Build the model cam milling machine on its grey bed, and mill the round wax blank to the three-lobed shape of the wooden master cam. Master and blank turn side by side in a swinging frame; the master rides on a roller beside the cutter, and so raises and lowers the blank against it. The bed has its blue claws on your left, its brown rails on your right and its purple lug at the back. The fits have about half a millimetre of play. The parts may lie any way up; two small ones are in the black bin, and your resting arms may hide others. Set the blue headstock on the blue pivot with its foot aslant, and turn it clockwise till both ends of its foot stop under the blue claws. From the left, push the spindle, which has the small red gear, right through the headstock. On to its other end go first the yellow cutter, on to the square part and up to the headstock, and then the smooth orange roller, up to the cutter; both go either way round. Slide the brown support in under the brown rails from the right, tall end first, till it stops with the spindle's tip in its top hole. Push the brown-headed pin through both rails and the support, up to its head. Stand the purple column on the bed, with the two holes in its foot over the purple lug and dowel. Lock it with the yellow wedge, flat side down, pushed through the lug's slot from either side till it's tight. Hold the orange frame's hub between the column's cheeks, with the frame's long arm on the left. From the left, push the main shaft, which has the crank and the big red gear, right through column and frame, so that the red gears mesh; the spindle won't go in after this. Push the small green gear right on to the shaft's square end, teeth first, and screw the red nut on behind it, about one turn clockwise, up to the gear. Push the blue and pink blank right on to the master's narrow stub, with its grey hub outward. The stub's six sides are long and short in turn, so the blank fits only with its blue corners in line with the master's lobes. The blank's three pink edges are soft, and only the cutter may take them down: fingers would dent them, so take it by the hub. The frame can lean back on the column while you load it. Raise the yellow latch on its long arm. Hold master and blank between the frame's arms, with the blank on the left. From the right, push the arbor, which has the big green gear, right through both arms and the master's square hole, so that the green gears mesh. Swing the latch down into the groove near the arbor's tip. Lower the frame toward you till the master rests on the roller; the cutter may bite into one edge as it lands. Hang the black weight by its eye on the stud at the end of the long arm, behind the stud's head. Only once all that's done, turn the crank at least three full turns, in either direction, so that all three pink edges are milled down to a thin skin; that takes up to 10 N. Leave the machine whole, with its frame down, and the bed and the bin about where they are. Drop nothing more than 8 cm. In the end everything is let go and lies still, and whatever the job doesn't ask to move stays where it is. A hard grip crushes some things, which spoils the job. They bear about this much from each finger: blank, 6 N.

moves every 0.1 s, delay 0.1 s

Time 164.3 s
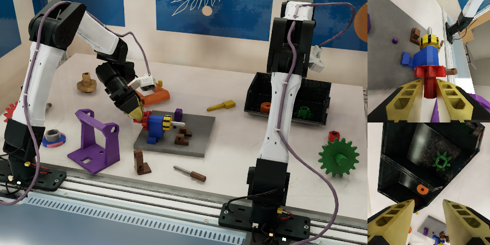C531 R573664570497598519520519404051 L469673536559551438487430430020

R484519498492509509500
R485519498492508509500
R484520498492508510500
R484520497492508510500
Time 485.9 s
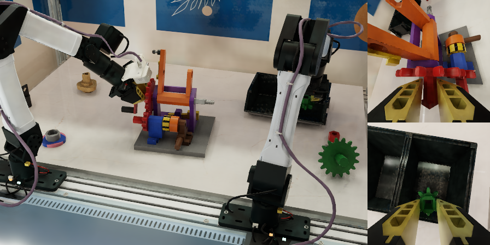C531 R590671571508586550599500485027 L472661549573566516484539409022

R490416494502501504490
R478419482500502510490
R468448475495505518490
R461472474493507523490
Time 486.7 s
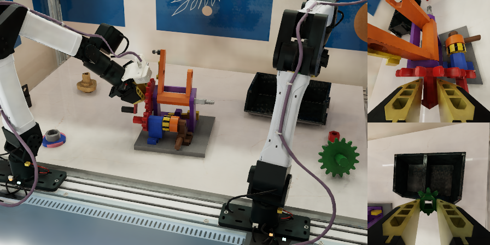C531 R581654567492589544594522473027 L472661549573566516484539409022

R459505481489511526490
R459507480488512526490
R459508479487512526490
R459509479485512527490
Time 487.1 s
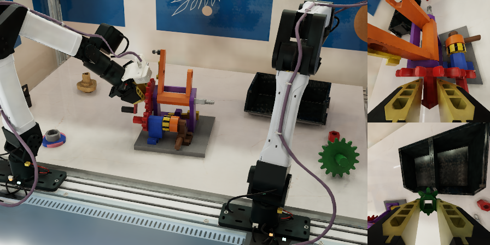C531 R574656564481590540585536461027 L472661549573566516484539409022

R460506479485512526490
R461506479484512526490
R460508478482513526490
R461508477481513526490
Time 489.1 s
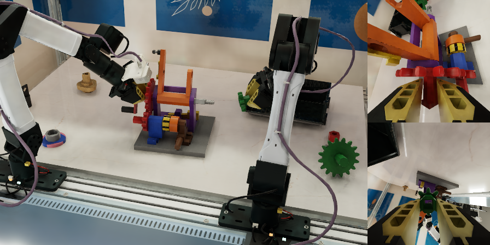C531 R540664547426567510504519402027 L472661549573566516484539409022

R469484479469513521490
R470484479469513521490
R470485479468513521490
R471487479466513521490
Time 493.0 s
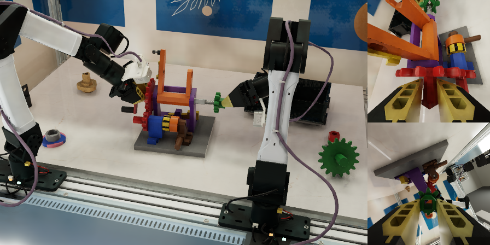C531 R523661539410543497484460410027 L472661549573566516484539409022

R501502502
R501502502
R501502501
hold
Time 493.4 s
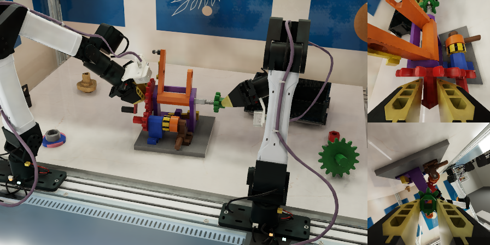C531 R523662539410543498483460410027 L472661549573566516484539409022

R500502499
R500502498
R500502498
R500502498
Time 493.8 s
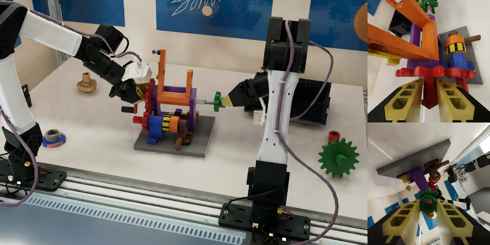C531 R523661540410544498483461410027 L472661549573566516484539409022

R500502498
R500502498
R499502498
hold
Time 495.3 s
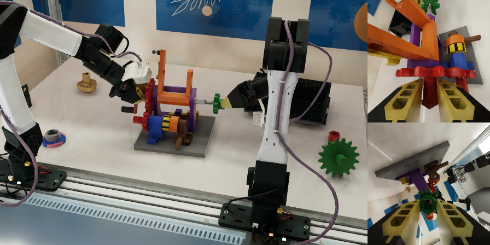C531 R523662539410544497483460410027 L472661549573566516484539409022

R498499501
R498499501
R496499501
R494499501
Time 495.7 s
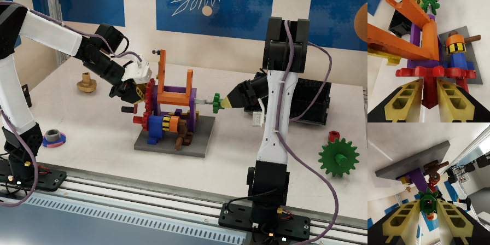C531 R523662539411545498483460410027 L472661549573566516484539409022

R491499502
R491499502501500501490
R491499502
R492498502
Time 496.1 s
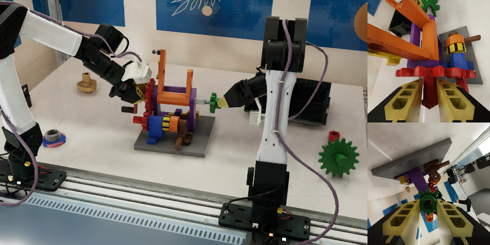C531 R520662540411545497483462409027 L472661549573566516484539410022

R491498502
R493498502
R495498501
R496498501
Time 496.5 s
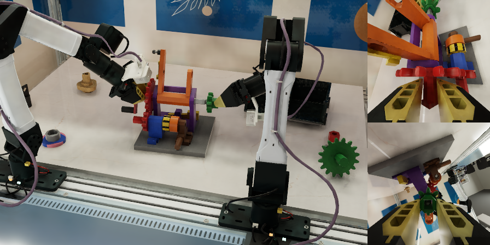C531 R518662540411546497483462409027 L472661549573566516484539410022

R497498501
R497498501
R497498501
R497498501
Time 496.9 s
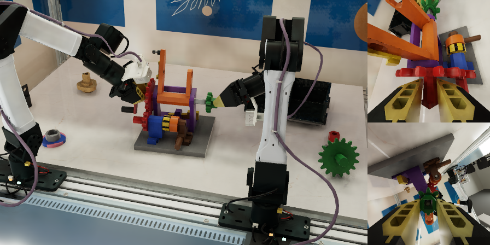C531 R518662540411546497483462409027 L472661549573566516484539410022

R497499501
R497498501
R497498501
R497498501
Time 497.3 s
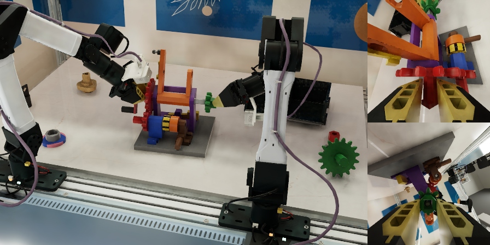C531 R517662540411545498483461409027 L472661549573566516484539410022

R498499501
R498499501
R497499501
R497499501
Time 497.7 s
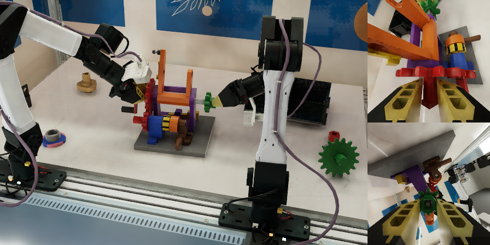C531 R517662541411545498483461410027 L472661549573566516484539410022

R497499500
R496499501
R495499501
R493499501
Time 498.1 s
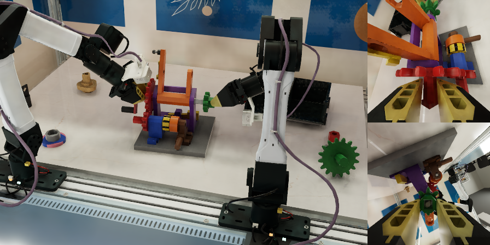C531 R516662541410544498483461409027 L472661549573566516484539410022

R492499501
R494499501
R493499501
R492499501
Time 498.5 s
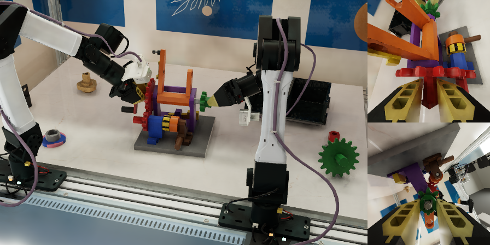C531 R513662541410544498483462409027 L472661549573566516484539410022

R492499501
R493499502
R493499501
R494499501
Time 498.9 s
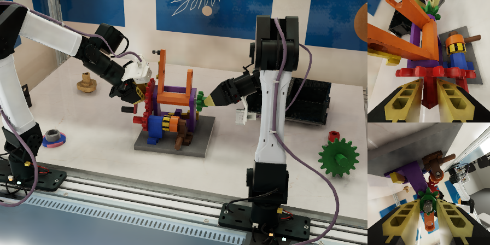C531 R511662542410544498483462409027 L472661549573566516484539410022

R494499501
R495499501
R496499501
R497498501500500501490
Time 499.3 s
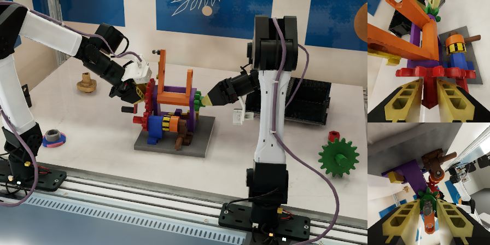C531 R510662542410545498483461410027 L472661549573566516484539410022

R496498501
R495498501501499502490
R495497501
R495497501502499502490
R495497501502499502490
R495497501502499502490
R495497501502499502490
R495497501
R495497501
R495497501
R495497501
R497499500501499501522
R500500500500500500522
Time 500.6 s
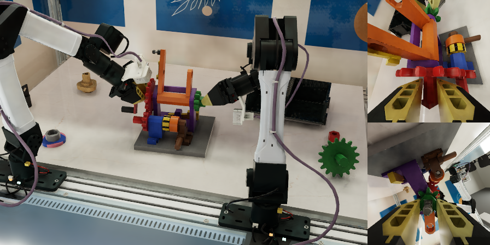C531 R510662542410544498482461410029 L472661549573566516484539410022

R500500500500500500519
R504502501
R504502502
R504502502
R504502502
R504502502
R504502502
R504502502
R504502502
R504502501
R503502501
R502501501
R502501501
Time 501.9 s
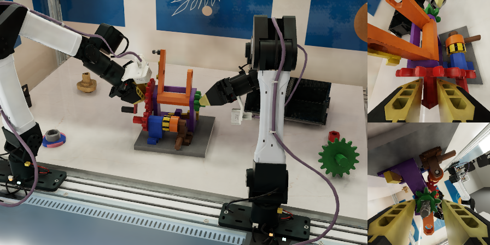C531 R509662542410544497484460410047 L472661549573566516484539410022

R502501500
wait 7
R512498501
R523494503501499498500
R534495505506497494500
R539502505509493490500
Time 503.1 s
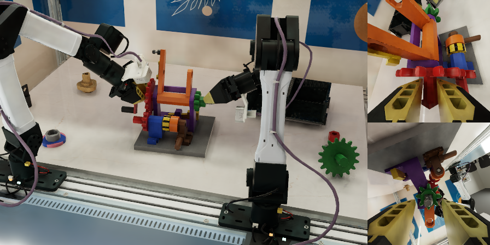C531 R513659544411545501482465408047 L472661549573566516484539410022

R535511499509491486500
R531514495509489483500
R529513494510489481500
R531509497512489480500
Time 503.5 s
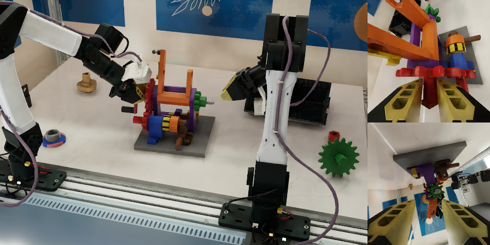C531 R525659546417556504482481403047 L472661549573566516484539410022

R534506499514489479500
R536502500515489478500
R538498500516489477500
R540493502517488476500
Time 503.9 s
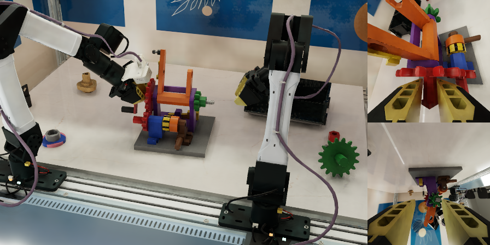C531 R535662546428569505488495401047 L472661549573566516484539410022

R542491503518488475500
R544491504517488474500
R545494502515488474500
R547497504514488473500
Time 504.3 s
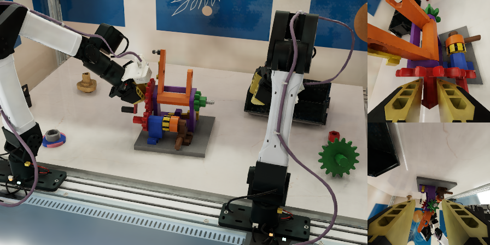C531 R546661546442581510497511401047 L472661549573566516484539410022

R547507501511488473500
R546515498508488474500
R535513498506490479500
R537515497505490479500
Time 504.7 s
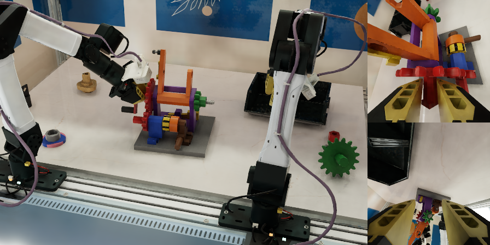C531 R560664545461591513510518402047 L472661549573566516484539410022

R542515500506490477500
R536510502506492480500
R541509502506491478500
R545509501506490476500
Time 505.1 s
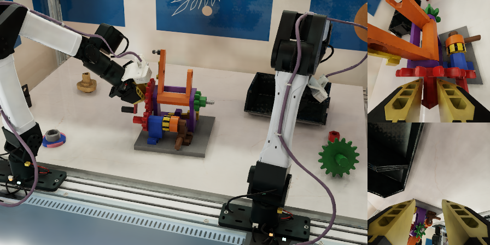C531 R568669544473595513519519404047 L472661549573566516484539410022

R538507501505492480500
R542507500504492478500
R546506500503491475500
R539504501503492479500
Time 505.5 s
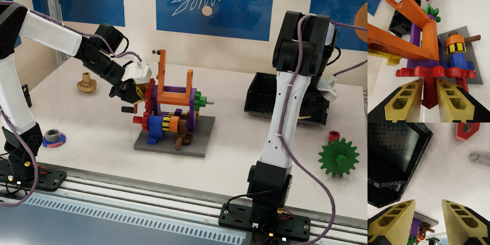C531 R578672543487598514528517406047 L472661549573566516484539410022

R544502499502492477500
R546501498502492476500
R541500498501493478500
R539499497500494479500
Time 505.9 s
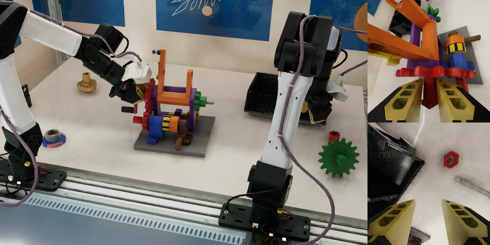C531 R587675541499599514534513407047 L472661549573566516484539410022

R537498498500494480500
R534498497499495481500
R532497497499496483500
R526495500500497485500
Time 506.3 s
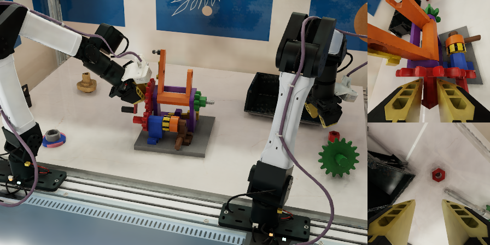C531 R595677538512599511540506408047 L472661549573566516484539410022

R522496500500497487500
R518498500500498489500
R517499500500499490500
R517500500500499491500
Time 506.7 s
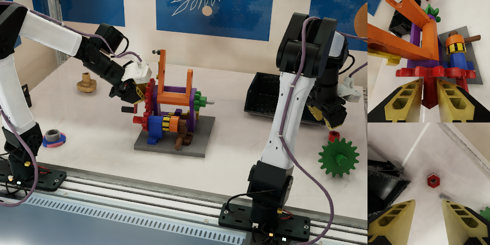C531 R598678537516598510541503409047 L472661549573566516484539410022

R517501500500499491500
R516502500500499491500
R514501500500499492500
R513499502500499493500
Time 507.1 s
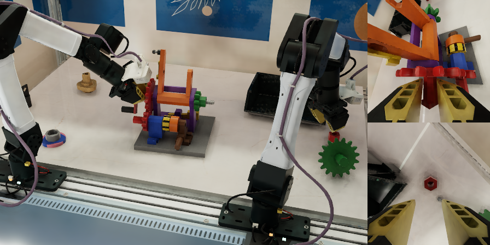C531 R599680536517598510541502409047 L472661549573566516484539410022

R513497503500499493500
R512497503500499493500
R512497503500499493500
R512497503500499493500
R510497503500499494500
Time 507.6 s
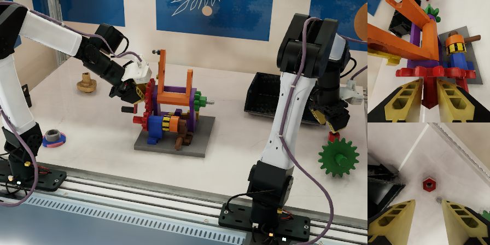C531 R600680536519598509542501409047 L472661549573566516484539410022

R507498503500500496500
R504498502
R502499502
R501499502
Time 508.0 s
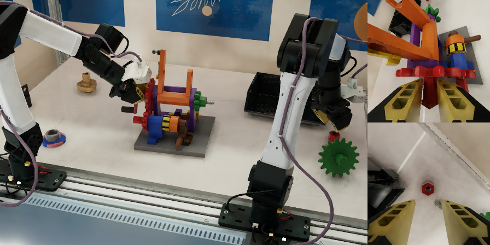C531 R602679536523597509542499409047 L472661549573566516484539410022

R500499502
R500499502
R500499502
hold
hold
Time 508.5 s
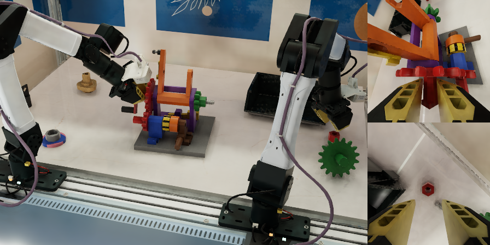C531 R603679537524597510542499409047 L472661549573566516484539410022

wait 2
R499502500
R499502500
R499502500
R499502500
R498502499
R499502499
R499502499
R500505500
R500509500
R502512501500499501500
R503515501
R504517501
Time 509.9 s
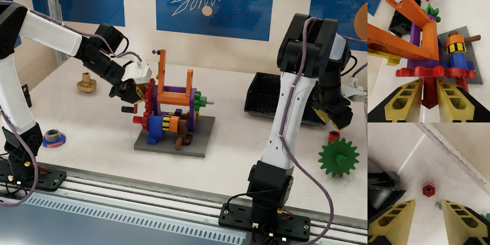C531 R603679537524597510542499409047 L472661549573566516484539410022

R503518500501499502500
R501516499
R499514498
R497513498
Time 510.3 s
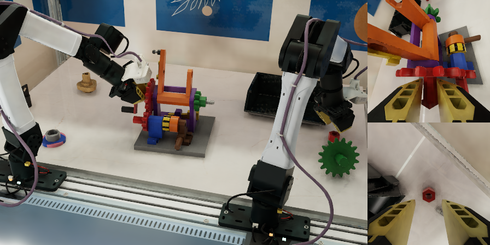C531 R605681538525596511542500409047 L472661549573566516484539410022

R497513497
R496514497
R496514496
R497512497
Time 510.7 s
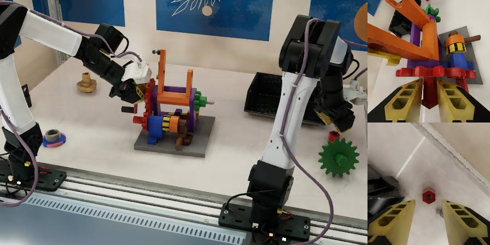C531 R605683538525596511542499409047 L472661549573566516484539410022

R498509498
R498508499
R498508499
R498510498
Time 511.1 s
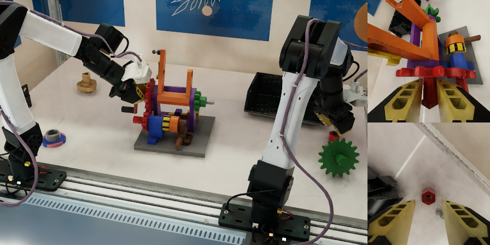C531 R606683538525596511542500409047 L472661549573566516484539410022

R498511498
R499513498
R499515499
R499516499
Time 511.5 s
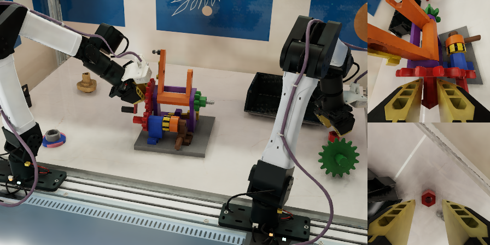C531 R606685538525596511542500409047 L472661549573566516484539410022

R499516499
R499514498
R499512499
R499511499
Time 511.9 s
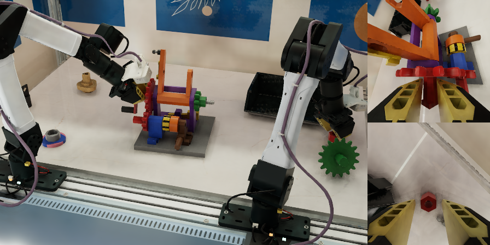C531 R606687538524596511542499409047 L472661549573566516484539410022

R498511499
R498510498
R497509497
R497508497
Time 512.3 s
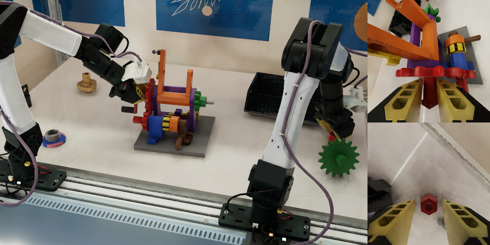C531 R607688539525596511542500409047 L472661549573566516484539410022

R497508497
R497507497
R497507497
R497506498
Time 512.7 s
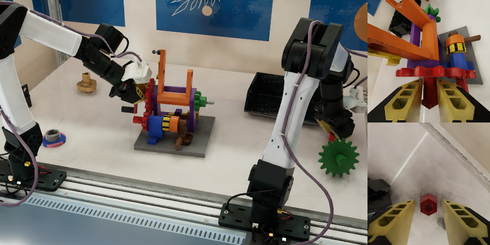C531 R606689538524596511542500409047 L472661549573566516484539410022

R498504499
R499502500
hold
hold
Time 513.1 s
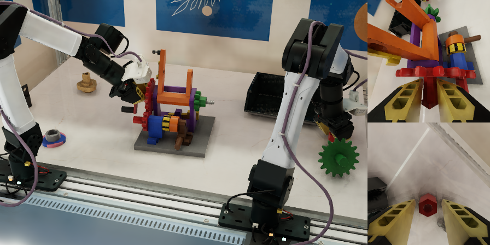C531 R606690538523597511543500410047 L472661549573566516484539410022

hold
R500500499500500500460
R500500499500500500460
R500499499500500500472
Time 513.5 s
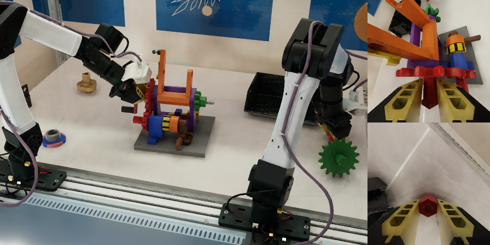C531 R606690538523597511543500410028 L472661549573566516484539410022

R500499499500500500474
R501482501501500499474
R502464503503500498473
R501465501501500499490
